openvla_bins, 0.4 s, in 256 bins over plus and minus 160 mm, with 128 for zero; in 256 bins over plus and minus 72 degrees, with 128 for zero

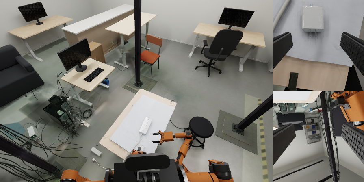R 155 448 1231, -95 18 25, -9 60 -79, 71. L 44 623 1323, 23 34 91, 95 12 -28, 72. Camera 1457, -1 -68 -73

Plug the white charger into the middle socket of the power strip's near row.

128 128 128 128 128 128 250 131 127 134 129 128 129 253
